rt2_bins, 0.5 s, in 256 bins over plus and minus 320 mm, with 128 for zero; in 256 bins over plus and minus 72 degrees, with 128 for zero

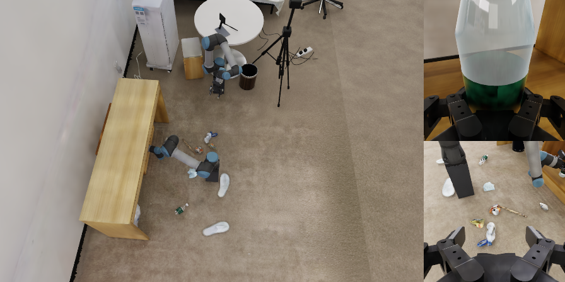R 30 -88 561, 26 70 -67, 94 -34 0, 84. L 840 372 186, 88 -32 -34, -34 -94 0, 58. Camera -81 1750 3136, 3 -45 -89, -100 -7 0

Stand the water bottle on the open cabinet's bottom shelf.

0 128 128 128 128 128 128 1 128 128 126 128 128 128 200
